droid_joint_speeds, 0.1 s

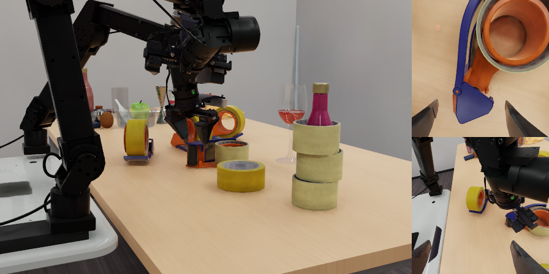R joints 0 78 68 -72 -66 -73, 243 -147 239, 3 92 -39, 97 -11 -19, 87. L joints -47 127 111 -67 -15 -62, 346 0 69, 24 10 -97, 29 -96 -3, 73. Camera -103 -1048 288, 41 89 -18, 91 -42 0

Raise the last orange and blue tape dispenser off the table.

[0.00, 0.00, 0.00, 0.00, 0.00, 0.00, 0.00, 0.02, 0.02, -0.10, 0.15, 0.01, 0.02, 0.18]
